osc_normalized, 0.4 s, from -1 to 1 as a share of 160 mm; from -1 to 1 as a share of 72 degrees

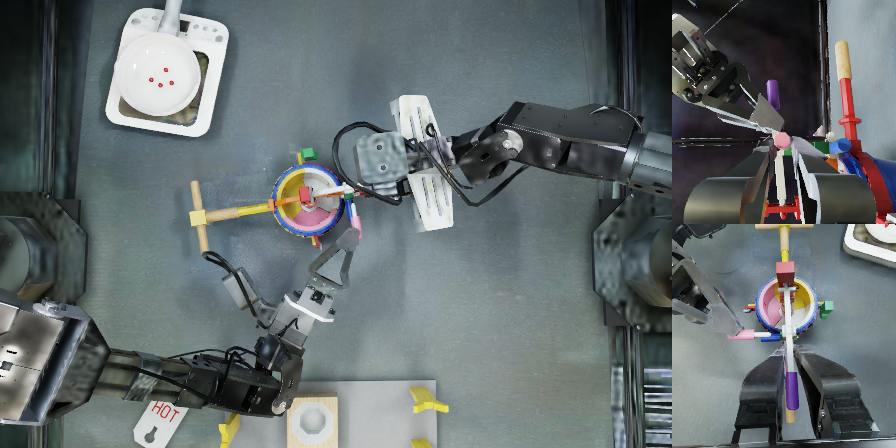R 97 -37 142, -11 63 -77, 98 18 0, 5. L 32 -16 133, 90 -44 -1, 0 2 -100, 10. Camera 0 7 849, 7 0 -100, 0 -100 0

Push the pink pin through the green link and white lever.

[0.000, 0.000, 0.000, 0.000, 0.000, 0.000, 1.00, 0.002, 0.005, -0.006, 0.000, 0.000, 0.000, 1.00]
